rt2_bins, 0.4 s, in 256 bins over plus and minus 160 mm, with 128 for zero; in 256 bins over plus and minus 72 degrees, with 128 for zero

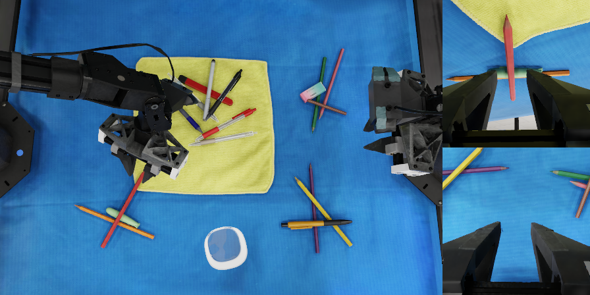R 0 -252 166, 0 37 -93, 100 -4 -1, 25. L -45 146 65, -42 21 -88, -45 -89 0, 23. Camera -162 4 791, 22 -1 -98, 1 -100 2

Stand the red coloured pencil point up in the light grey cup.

0 128 128 128 128 128 128 157 128 129 125 128 128 129 162
